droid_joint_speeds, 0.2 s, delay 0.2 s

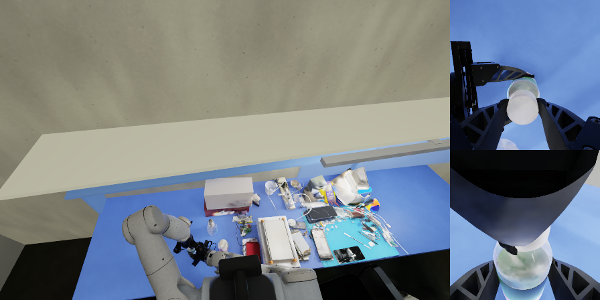R joints -75 -84 18 -79 21 14 -13, 320 244 31, 50 74 -45, 82 -57 0, 43. L joints -37 -69 88 -113 53 -18 1, 319 241 102, 0 -1 -100, 57 82 -1, 32. Camera -72 34 1288, 69 -5 -73, -11 -99 -4

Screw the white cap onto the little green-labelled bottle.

[0.00, 0.00, 0.00, 0.00, 0.00, 0.00, 0.00, 0.68, 0.01, -0.01, 0.01, 0.01, -0.01, 0.02, 0.01, 0.82]
